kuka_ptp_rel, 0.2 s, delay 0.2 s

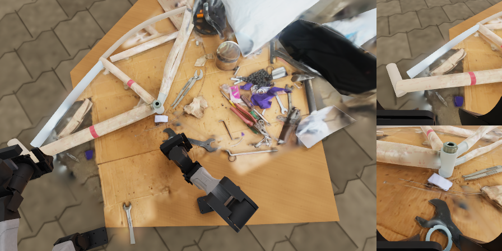R joints 30 85 18 33 15 4, 299 -181 15, 82 17 -54, 26 -96 10, 70. L joints 0 72 70 -41 0 0, 333 308 224, 72 0 -69, 1 -100 1, 73. Camera 119 -194 1046, 23 -7 -97, -28 -96 0

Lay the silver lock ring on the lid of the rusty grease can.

R: PTP_REL {A1 0.03, A2 -0.05, A3 -0.11, A4 0.18, A5 -0.14, A6 0.15}
R: GRIP(15.1)
L: GRIP(73.9)
